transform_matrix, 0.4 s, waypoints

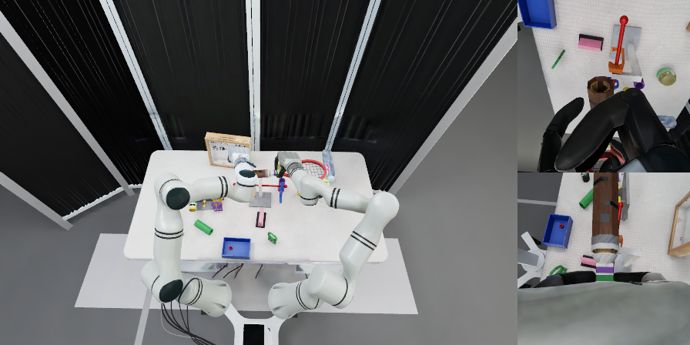R 468 -85 317, -10 58 -81, 99 13 -3, 19, tips -15 99 106, -32 117 133, -29 87 77, -41 86 60, -60 81 54. L 459 45 346, -3 -29 -96, 100 7 -5, 46, tips 19 90 118, 42 127 140, 36 84 80, 49 85 63, 64 81 53. Camera -173 -37 1255, 56 2 -83, 3 -100 -1
right matrix: -0.084 0.991 -0.100 0.468 0.805 0.127 0.579 -0.085 0.587 -0.031 -0.809 0.317; gripper: 0.019; thumb: -0.015 0.099 0.106; index: -0.032 0.117 0.133; middle: -0.029 0.087 0.077; ring: -0.041 0.086 0.060; little: -0.060 0.081 0.054
left matrix: -0.080 0.996 -0.030 0.459 0.955 0.068 -0.287 0.045 -0.284 -0.052 -0.957 0.346; gripper: 0.046; thumb: 0.019 0.090 0.118; index: 0.042 0.127 0.140; middle: 0.036 0.084 0.080; ring: 0.049 0.085 0.063; little: 0.064 0.081 0.053

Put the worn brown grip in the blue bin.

right matrix: -0.083 0.992 -0.099 0.468 0.806 0.126 0.578 -0.085 0.586 -0.032 -0.810 0.317; gripper: 0.000
left matrix: -0.115 0.993 -0.027 0.459 0.944 0.101 -0.314 0.027 -0.309 -0.061 -0.949 0.353; gripper: 0.052; thumb: 0.019 0.090 0.117
